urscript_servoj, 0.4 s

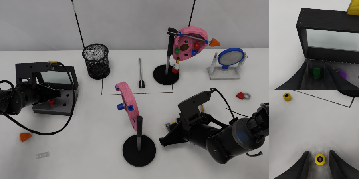R joints 30 117 -34 2 -32 0, 349 -115 11, 63 33 -70, 47 -89 0, 31. L joints 1 113 -50 -1 -15 2, 459 300 49, 71 0 -70, -1 -100 -1, 26. Camera 2 0 623, 62 0 -78, -1 -100 -1
servoj([0.5265, 2.0382, -0.5971, 0.0271, -0.5667, -0.0042]) # right
rq_move(176) # right
servoj([0.0101, 1.9749, -0.8767, -0.0243, -0.2545, 0.0293]) # left
rq_move(189) # left

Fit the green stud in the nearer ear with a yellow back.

rq_move(177) # right
servoj([0.0109, 1.9828, -0.8673, -0.0056, -0.2669, 0.0117]) # left
rq_move(190) # left
